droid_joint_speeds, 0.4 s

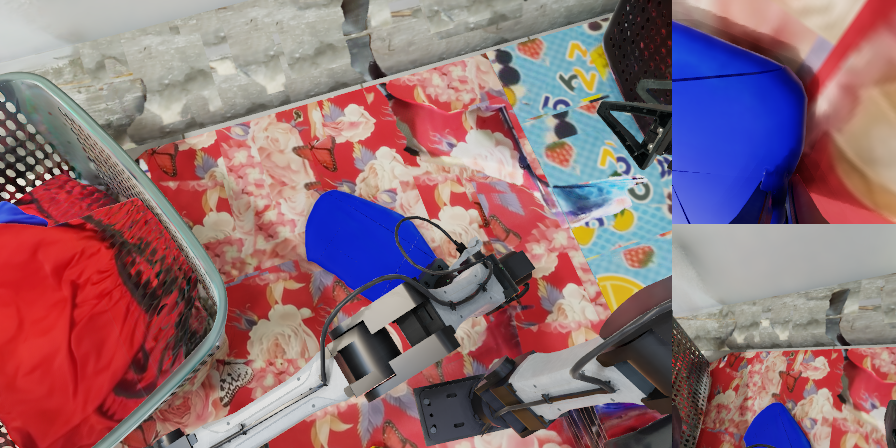R joints -57 99 94 -87 -71 -67, 299 -389 488, 79 52 -32, 38 -83 -42, 98. L joints -71 168 123 -52 -22 -20, 213 -205 19, 32 23 -92, -72 -57 -39, 9. Camera 58 1 1009, 30 -6 -95, -20 -98 0

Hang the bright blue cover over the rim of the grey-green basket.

[0.00, 0.00, 0.00, 0.00, 0.00, 0.00, 0.00, 0.01, -0.28, -0.13, -0.13, 0.00, 0.01, 1.00]
